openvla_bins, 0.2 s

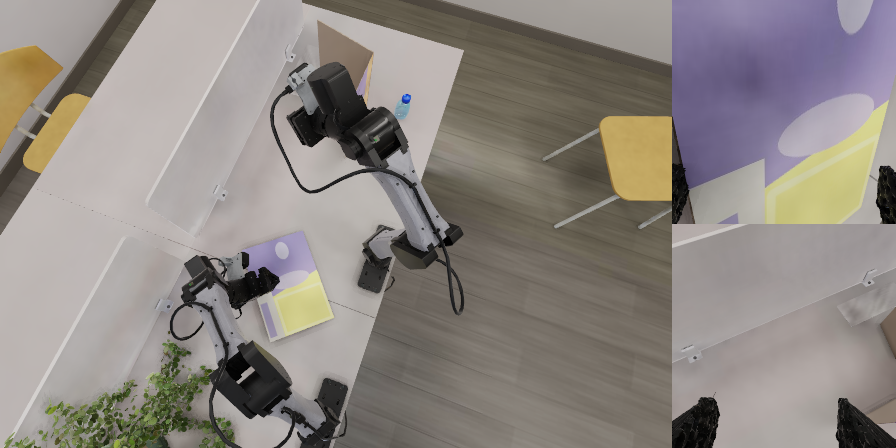R -70 -231 741, -52 -37 77, 75 -64 19, 59. L -200 173 995, 47 4 88, 79 -45 -41, 93. Camera 1059, 0 -29 -96

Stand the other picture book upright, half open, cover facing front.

128 128 128 128 128 128 156 130 125 118 130 132 127 255
